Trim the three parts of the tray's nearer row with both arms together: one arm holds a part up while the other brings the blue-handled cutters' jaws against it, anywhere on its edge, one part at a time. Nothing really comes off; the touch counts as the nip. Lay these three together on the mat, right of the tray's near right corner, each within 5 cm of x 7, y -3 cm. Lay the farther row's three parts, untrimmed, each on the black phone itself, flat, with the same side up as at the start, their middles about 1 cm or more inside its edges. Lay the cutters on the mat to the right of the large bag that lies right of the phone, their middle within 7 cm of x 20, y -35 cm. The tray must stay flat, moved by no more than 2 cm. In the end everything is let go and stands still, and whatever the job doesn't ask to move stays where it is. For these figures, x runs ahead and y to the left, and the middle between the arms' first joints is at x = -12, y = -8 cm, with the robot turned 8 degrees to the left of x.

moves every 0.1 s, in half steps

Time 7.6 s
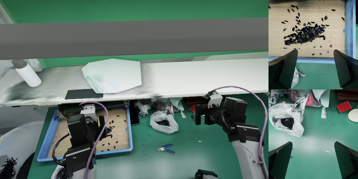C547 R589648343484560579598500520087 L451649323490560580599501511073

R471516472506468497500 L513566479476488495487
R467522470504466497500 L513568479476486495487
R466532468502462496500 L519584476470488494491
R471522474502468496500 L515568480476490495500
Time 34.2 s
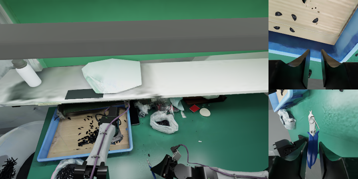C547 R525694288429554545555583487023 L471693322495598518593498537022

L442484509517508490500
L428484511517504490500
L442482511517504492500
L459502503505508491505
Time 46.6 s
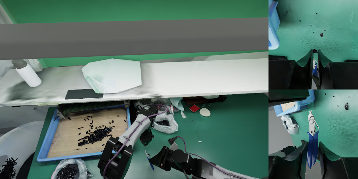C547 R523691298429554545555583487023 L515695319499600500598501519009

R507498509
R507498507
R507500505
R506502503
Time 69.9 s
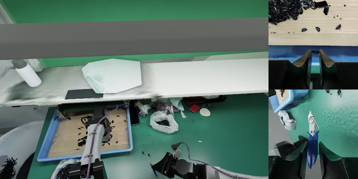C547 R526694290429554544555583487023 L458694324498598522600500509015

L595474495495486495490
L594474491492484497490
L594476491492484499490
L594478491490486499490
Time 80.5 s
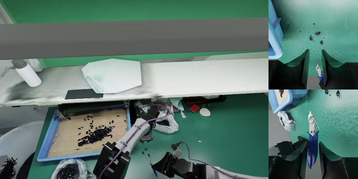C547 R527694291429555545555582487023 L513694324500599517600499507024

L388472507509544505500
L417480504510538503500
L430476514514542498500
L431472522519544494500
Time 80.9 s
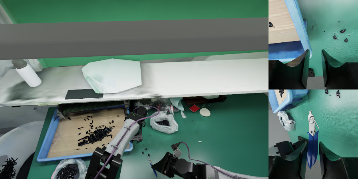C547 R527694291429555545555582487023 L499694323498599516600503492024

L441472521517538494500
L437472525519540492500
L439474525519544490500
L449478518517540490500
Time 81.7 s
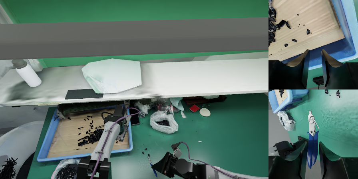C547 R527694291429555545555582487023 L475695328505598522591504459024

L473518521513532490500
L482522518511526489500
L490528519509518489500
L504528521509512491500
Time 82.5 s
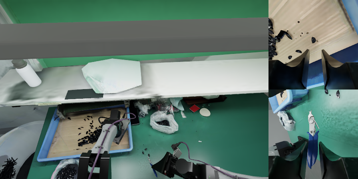C547 R527694291429555545555582487023 L471705328510598520585502448024

L508514515505502491500
L506512513505500491500
L507512511505500491500
L507510511505500491500
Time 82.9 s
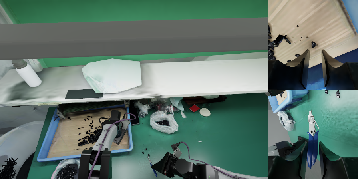C547 R527694291429555545555582487023 L471708329510598520585502447024

L507506511505500493500
L505500511505500493500
L505496511505500493500
L505496509505500493500
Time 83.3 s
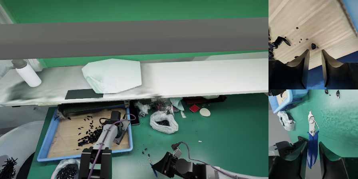C547 R527694291429555544555582487023 L471709329510598520585502447024

L505496509505500493500
L505496509505500493500
L505496507503500492500
L503496504503500494500
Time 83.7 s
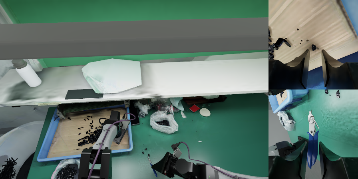C547 R527694291429555544555582487023 L472709330512597521585501448024

L504496502
L502496502
hold
hold
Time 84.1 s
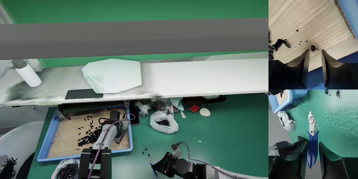C547 R527694291429555544555582487023 L472709330514597521585500447024

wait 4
L498500504
L495504509
L495504509
L497506508
L499506506
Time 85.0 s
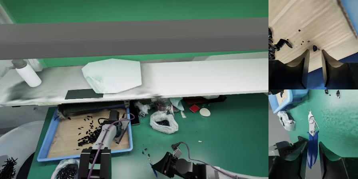C547 R527694291429555545555582487023 L471709331514597522585500448024

L500510504
L500512504
L500518502
L500522500
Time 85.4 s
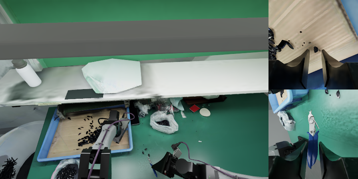C547 R527694291429555545555582487023 L471709332514596523585501447024

L500522498
L500518498
L500514498
L500514498
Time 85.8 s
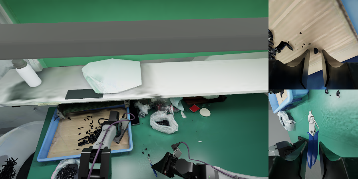C547 R527694291429555545555582487023 L471710332514596524585501447024

L500514496
L500514496
L500512496
L500508498
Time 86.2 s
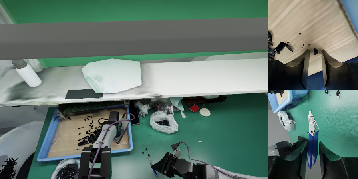C547 R527694291429555545555582487023 L471711332514596523585501447024

L500508498
L500508498496500500476
L500508498496500500476
L496508500498500502488
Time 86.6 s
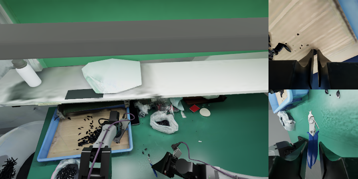C547 R527694291429555545555582487023 L472711331516596522585499447007

L494508499498500504494
L492508499498500504494
L494508499498500504494
R509498511507496495490 L494478499502500504494
R519496523514490488490 L494448501503500504494
R528496532519484480490 L494418501505500505494
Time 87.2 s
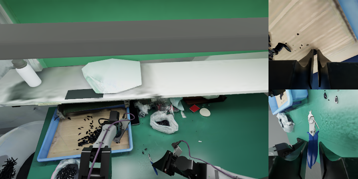C547 R528694294431555547557581489023 L472710331515596522585498447007

R522496517514482482490 L493416505507500505494
R523492513515476480490 L506402503511496505494
R523482513519472478490 L517396494511494505494
R528480521519472476490 L523394493511490505494
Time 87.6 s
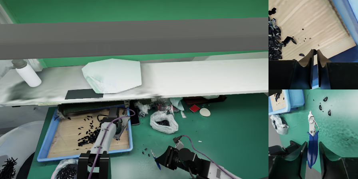C547 R533694300433556548564577499023 L473700333515595526585501447007

R528482521521470474490 L549414492512482503494
R526490517518468472490 L568440488510474501494
R528494516518468470490 L580460486506468501494
R520494504513472477490 L554466490506470501494
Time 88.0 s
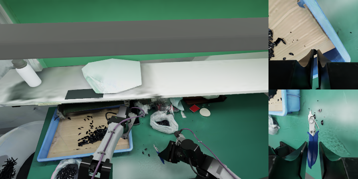C547 R538692306436559549572568513023 L485695332515595528587502451007

R519490506513472479490 L551464498510466501494
R523490511513472477490 L558464503512462499494
R530488522515472476490 L574464505514460500494
R519490510510476481490 L560466507514468500494
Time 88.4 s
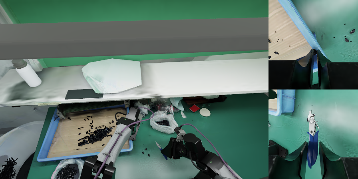C547 R542691311438562549577559524023 L496694329511595530592502460007

R521490509513474479490 L556474521514464500494
R525490511513472477490 L561484532514458498494
R530488520515474476490 L570488537516456498494
R535488524515476476490 L558500555519458496494
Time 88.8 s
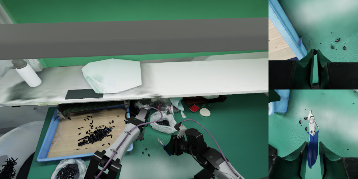C547 R547690316440564549580548535023 L505696330507594532596503472007

R538488523513478475490 L535510577521456496494
R541488523511480475490 L517518595521454494494
R551488524507492477490 L504518603521458494494
R558490523502502480490 L495512610523462495494
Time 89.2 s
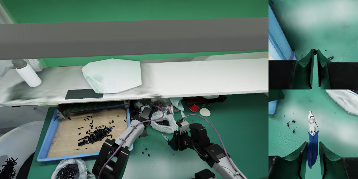C547 R554688322447566553584536540023 L508704339502594534599502488007

R566490524498510482490 L492506616523466497494
R543492511495506487490 L497494590521474496494
R545494510494506487490 L495488590516482498494
R553496511494510487490 L491484594512486499494
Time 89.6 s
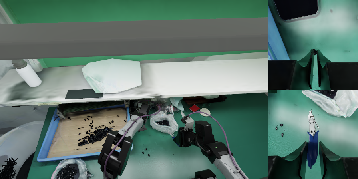C547 R563688327456568558590529534023 L507708351500593538600501498007

R568496520494516487490 L486486611510490499494
R549496512495510489490 L484490581506492501494
R547500510495508489490 L482492566
R551504512495510489490 L482492566498500504494
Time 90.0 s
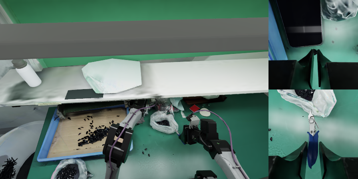C547 R573689330466571561594524525023 L505710365498592540600501503007

R566504520495516487490 L484490585
R548500516495512489490 L483492560
R552504518499514488490 L485490520494502503494
R564512522502520484490 L495486495494502503494
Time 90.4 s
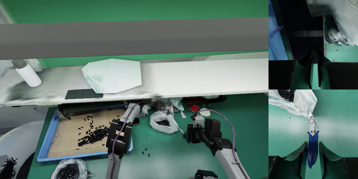C547 R581691333474573563597521516023 L503711375498592540600501503007

R575516527502524482490 L501482494
R578536522500526480490 L502484498
R577552515498526480490 L502484500
R573558509498526482490 L502484500
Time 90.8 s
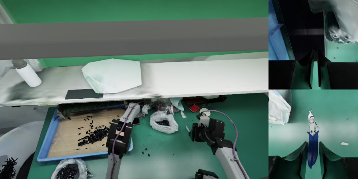C547 R593695336488573567599513503023 L503710374498592539600501503007

R553542509498520486490 L502486502
R537538509500516486490 L500494500
R525538507500514486490
R522546503497516488490
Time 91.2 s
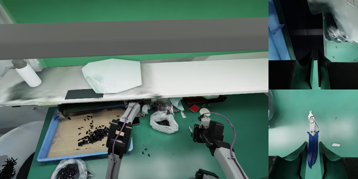C547 R598701337498572569600507496023 L503709374498592539600501503007

R518542502497516492490
R516534504499514494490
R514528504499514494490
R510526503498512496490
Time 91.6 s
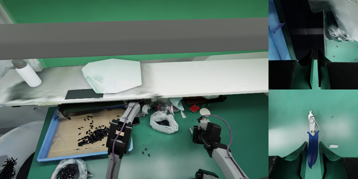C547 R600705337503572569600503492023 L503709374498592538600501503007

R508526501497512496490
R508526499496512498490
R508526497496512498490
R506522497496510498490
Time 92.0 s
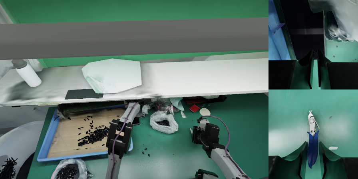C547 R601708338507571570599501488023 L503709374498592538600501503007

R502516496496508500490
R500512496494506499490
R501512494494506499490
R501514494494506499490
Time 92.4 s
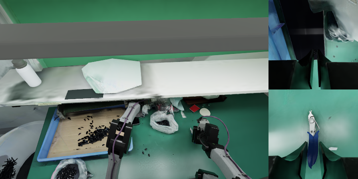C547 R602708338509571570599501487023 L503709374498592538600501503007

R501514494494506501490
R501512492494504501490
R501508494
R499506494
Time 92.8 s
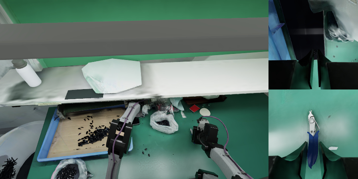C547 R602709338510572569599501485023 L503709374498592538600501503007

R498504496
R498504496
R498504496
R498504496
R498502496
R498502496
R498502496
hold
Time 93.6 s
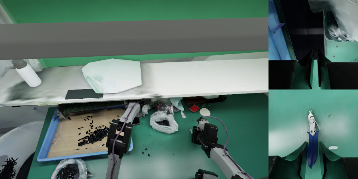C547 R602709338510573568599501485023 L503709374498592538600501503007

hold
hold
hold
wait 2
R500500502 L499500508
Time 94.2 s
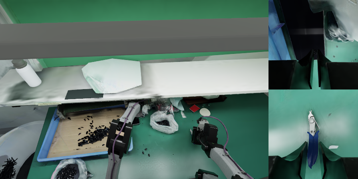C547 R602710337510573567599501485023 L503709374498592538600501503007

R500502502 L498502516
R500504502 L495506528
R500506502 L493510527
R500504502 L490510517
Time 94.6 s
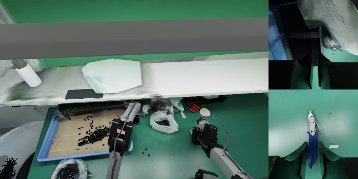C547 R602710337510574567599501485023 L504709380498591541600501502007

R500504504 L485510508494500501494
R501504506 L484510502494500503494
R501504506 L486508500494500501494
R501502508 L487512494492500503494
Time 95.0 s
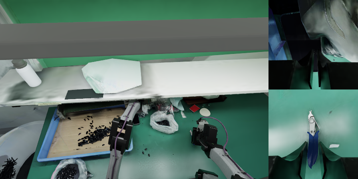C547 R602711336510574567599501485023 L503710383498591542600501502007

R501504508 L487514492492500501494
R501506508 L489514491492500501494
R501508508 L488514486492500501494
R501508508 L490512487492500501494
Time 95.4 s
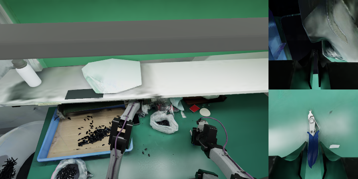C547 R602712336510574567599501485023 L503711384498591542600501502007

R501508508 L492512487492500501494
R501506508 L492514487492500501494
R501506508 L492516487492500501494
R501508508 L492514487494500501494
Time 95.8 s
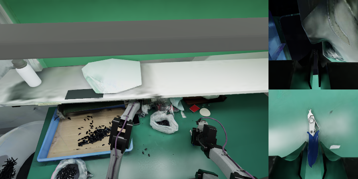C547 R602713336510574567599501485023 L503712383498591541600502502007

R501508508 L491512489494500501494
R501506508 L491510489494498499494
R501504508 L491510489494498499494
R501504506 L491510489494498499494
R501504506 L491510489494498499494
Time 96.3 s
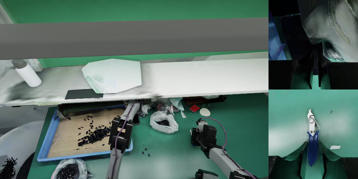C547 R602713336510574567599501485023 L502712384498591541600502502007

R501504508 L493510489494500499494
R501504508 L495510487494500501494
R501504506 L497510488
R501504508 L499510488
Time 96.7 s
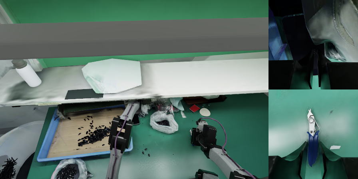C547 R602713336510574567599501485023 L502712384498591541600501502007

R501504506 L499510488
R501504508 L499508490
R501504508 L501506492
R501504506 L501506492
R501504506 L501506494
R501504506 L500504496
R501504508 L500504496
R501504506 L500504496
R501504506 L498504496
R501504506 L498504496
R501504506 L498504496
R501502506504500498535 L498504496498500500514
R501502508504500498535 L498504496498500500510
